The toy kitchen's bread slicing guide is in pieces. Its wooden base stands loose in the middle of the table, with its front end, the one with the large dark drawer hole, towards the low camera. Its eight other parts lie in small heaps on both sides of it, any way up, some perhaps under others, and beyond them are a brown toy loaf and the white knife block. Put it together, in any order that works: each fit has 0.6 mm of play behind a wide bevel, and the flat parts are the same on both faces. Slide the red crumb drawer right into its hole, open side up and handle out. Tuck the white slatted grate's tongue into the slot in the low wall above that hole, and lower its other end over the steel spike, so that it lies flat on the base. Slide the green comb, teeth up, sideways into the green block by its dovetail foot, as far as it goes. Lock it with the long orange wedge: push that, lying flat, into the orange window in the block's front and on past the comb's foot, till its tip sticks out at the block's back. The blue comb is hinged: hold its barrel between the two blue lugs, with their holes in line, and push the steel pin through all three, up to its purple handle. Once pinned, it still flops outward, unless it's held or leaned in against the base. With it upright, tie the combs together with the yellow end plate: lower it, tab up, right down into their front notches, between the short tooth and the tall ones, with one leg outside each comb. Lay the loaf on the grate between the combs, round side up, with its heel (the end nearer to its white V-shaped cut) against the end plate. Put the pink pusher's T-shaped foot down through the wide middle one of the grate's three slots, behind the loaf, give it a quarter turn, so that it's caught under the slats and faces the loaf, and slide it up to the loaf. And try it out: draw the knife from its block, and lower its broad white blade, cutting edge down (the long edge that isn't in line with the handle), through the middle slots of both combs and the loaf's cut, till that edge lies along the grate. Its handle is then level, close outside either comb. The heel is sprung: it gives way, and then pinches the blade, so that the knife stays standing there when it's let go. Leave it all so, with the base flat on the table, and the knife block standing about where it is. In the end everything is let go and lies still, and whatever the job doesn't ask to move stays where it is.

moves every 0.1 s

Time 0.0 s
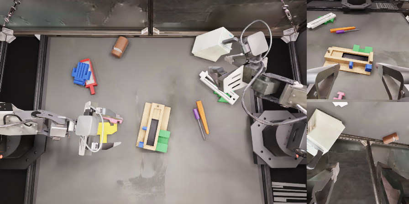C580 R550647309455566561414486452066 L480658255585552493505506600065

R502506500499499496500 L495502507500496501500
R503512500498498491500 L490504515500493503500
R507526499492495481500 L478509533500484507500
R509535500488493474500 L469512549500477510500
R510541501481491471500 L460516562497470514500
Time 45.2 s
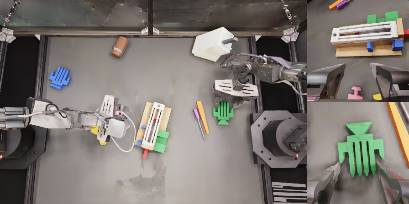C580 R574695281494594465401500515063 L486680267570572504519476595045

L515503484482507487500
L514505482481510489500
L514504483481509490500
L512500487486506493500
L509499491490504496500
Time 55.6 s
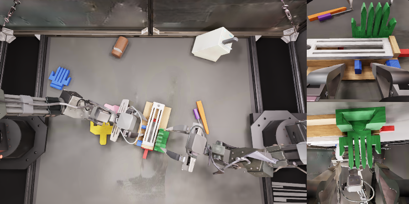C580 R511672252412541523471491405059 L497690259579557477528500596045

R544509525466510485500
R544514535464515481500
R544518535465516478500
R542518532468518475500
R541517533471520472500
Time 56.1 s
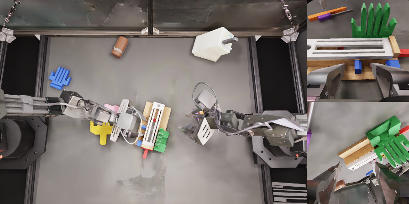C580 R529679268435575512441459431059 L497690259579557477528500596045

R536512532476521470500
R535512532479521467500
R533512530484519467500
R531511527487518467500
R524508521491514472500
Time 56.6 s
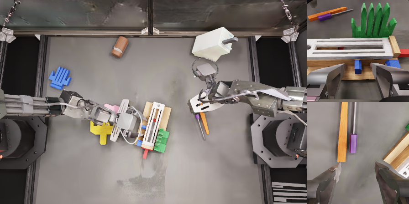C580 R544683281479598502408481466059 L497690259579557477528500596045

R520507516494511476500
R512504511497508484500
R508503506498505489500
R504501502499503494500
R502500501499501497500
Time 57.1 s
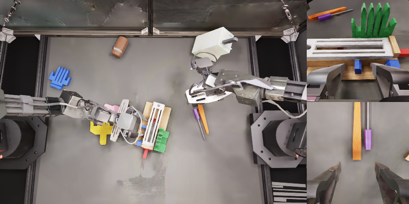C580 R548685285499600499403499475059 L497690259579557477528500596045

hold
hold
hold
hold
R501506498500501500483 L500501501499500500460
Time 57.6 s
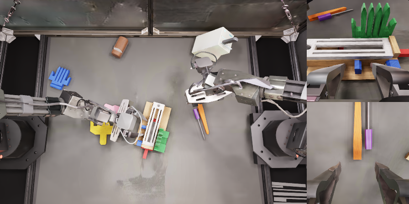C580 R548685285499600499403499475056 L497690259579557477528500596039

R501512497500500500483 L500500500500500500460
R502519496500500500490 L499501501500499500468
R505525495 L499501501500499500488
R506524494 L500501501500500500489
R506521494 L499501500500500500489
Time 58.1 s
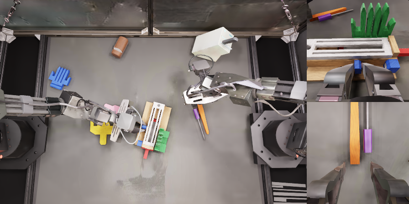C580 R547692286498600500403498476043 L497689259579557477527500596012

R507515495 L499501500500500500489
R506511495
R506507495 L499502500
R507505495 L500502500
R507504495 L500502500
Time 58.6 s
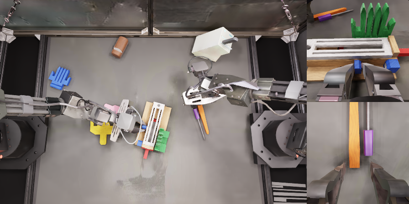C580 R547694286498600500403498476043 L497689259579557477527500596012

R506503495 L499502500
R504503496
R502501497 L499502500
R501501498 L499502500
L499502500
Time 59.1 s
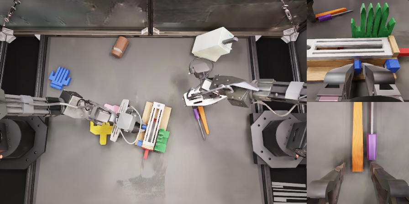C580 R549695285499600499403499476043 L497689259579556477528500596012

hold
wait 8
R500500500500500500460
R500500500500500500460
R500500500500500500472
R501500500499500499484
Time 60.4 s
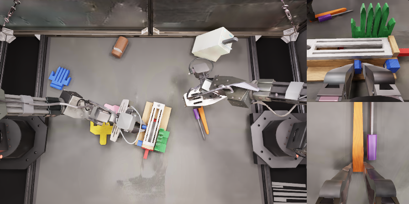C580 R549695285499600499403499476017 L497689259579556477528500596012

R501500500499500499484
R500500500500500500484
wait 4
R500492500
R500483500
R493465493501491502490
R484450486502481505490
R474452474503468507490
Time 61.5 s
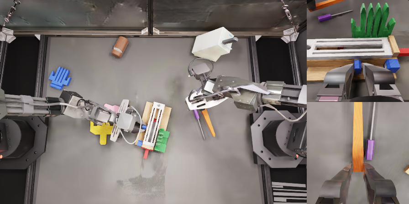C580 R548686280500600498408500462017 L497689259579556477528500596012

R470461466503461507490
R468472461502457506490
R467478460502456504490
R467483459501456503490
R467487458501456502490
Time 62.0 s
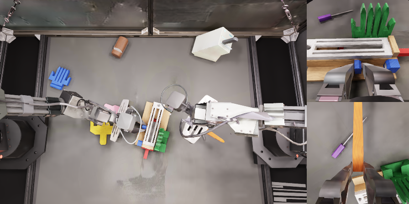C580 R537677263498600499453498412017 L497689259579556477528500596012

R467490457501457502490
R466491456501457502490
R466493455501457502490
R465494453501456501490
R464496452500456502490
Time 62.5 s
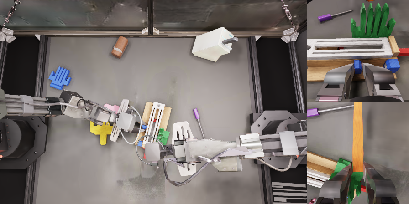C580 R525676244500600500521500402017 L497689259579556477528500596012

R465497451500457502490
R464498449500457502490
R463499448500457502490
R463501446499456502490
R463504445499457502490
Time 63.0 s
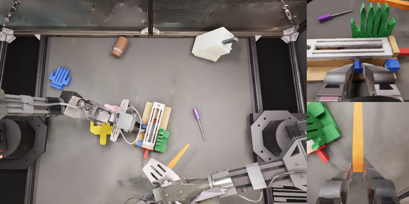C580 R511679222501600501579500439017 L497689259579556477528500596012

R464512448499461502490
R467518452499464502490
R476522468499474502490
R484522483499483502490
R489514495498492502490
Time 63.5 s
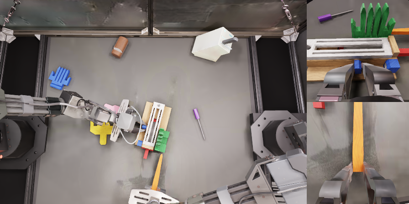C580 R503692208503600503598498478017 L497689259579556477528500596012

R491506500498497503490
R492498500498500503490
R494495500
R496494500
R495493500
R495493500
R496494501
R496494500
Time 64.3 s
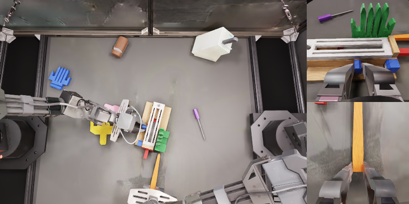C580 R502694208502600502598499480017 L497689259579556477528500596012

R496493499
R497494499
R497494499
R497494499
R497494499
R497495499
R498497499
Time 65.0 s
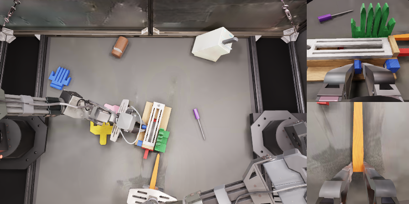C580 R501693208501600502598500480017 L497689259579556477528500596012

R499498500
hold
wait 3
R501500500
R502501501500500501490
R504502503500500502490
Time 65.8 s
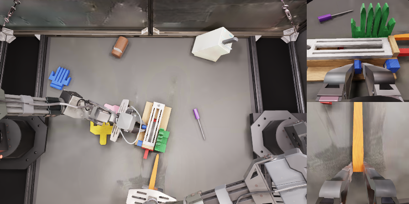C580 R500692208499600501598501480017 L497689259579556477528500596012

R507504505
R508506509
R508506513
R507506515
R507506515
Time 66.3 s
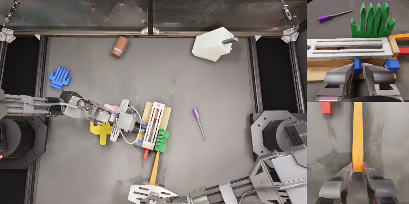C580 R501692211497600500598503480017 L497689259579556477528500596012

R507506511
R506505510
R506505509
R505505508
R504504508
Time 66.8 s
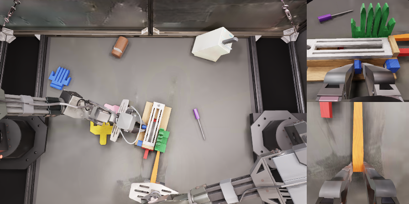C580 R501692212497600500598503480017 L497689259579556477528500596012

R505504507
R505504507
R505504507
R503503505
R503503501
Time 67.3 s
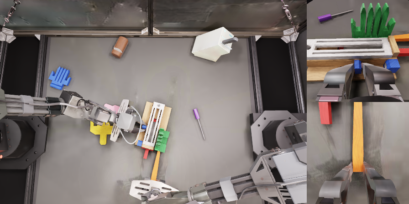C580 R502693214498600501598502480017 L497689259579556477528500596012

R503502500
R501501499
R501501499
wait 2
R500501503500500501490
R501500505
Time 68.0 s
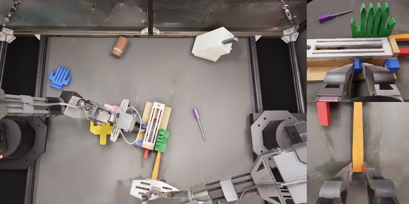C580 R503693214498600501598502480017 L497689259579556477528500596012

R502501510
R502502515501501501490
R503502519
R503501519
R504501518
